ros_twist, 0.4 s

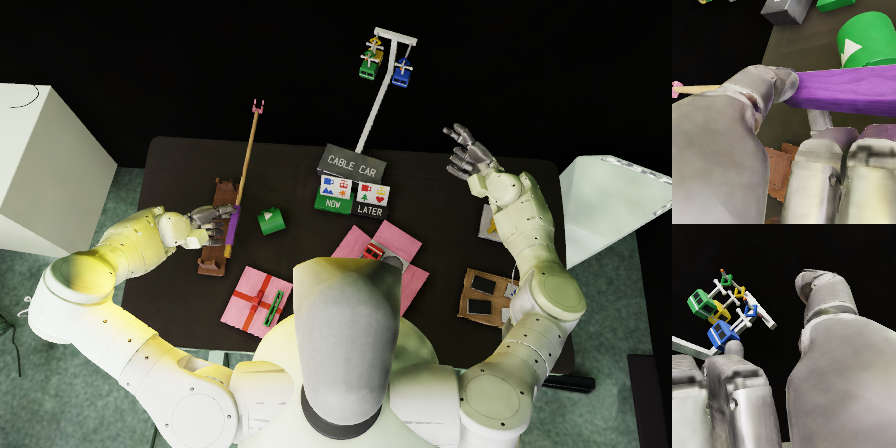R 659 -245 209, 57 74 37, -37 -17 91, 63, tips -39 -60 204, -36 -132 203, -15 -76 100, 4 -80 92, 22 -87 79. L 465 295 118, 42 -89 -19, -6 18 -98, 16, tips -31 92 191, -31 117 192, -12 79 98, 5 80 91, 25 86 80. Camera 5 4 1310, 34 2 -94, 4 -100 -1

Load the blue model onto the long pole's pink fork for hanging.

right_twist: {linear: {x: 0.000, y: 0.000, z: 0.000}, angular: {x: 0.00, y: 0.00, z: 0.00}}
right_gripper: {position: 0.066}
right_thumb: {thumb_x: 0.000, thumb_y: 0.000, thumb_z: 0.000}
right_index: {index_x: 0.000, index_y: 0.000, index_z: 0.000}
right_middle: {middle_x: 0.000, middle_y: 0.000, middle_z: 0.000}
right_ring: {ring_x: 0.000, ring_y: 0.000, ring_z: 0.000}
right_little: {little_x: 0.000, little_y: 0.000, little_z: 0.000}
left_twist: {linear: {x: -0.040, y: 0.145, z: -0.056}, angular: {x: 0.10, y: 0.00, z: -0.01}}
left_gripper: {position: 0.000}
left_thumb: {thumb_x: 0.000, thumb_y: 0.000, thumb_z: 0.000}
left_index: {index_x: 0.000, index_y: 0.000, index_z: 0.000}
left_middle: {middle_x: 0.000, middle_y: 0.000, middle_z: 0.000}
left_ring: {ring_x: 0.000, ring_y: 0.000, ring_z: 0.000}
left_little: {little_x: 0.000, little_y: 0.000, little_z: 0.000}
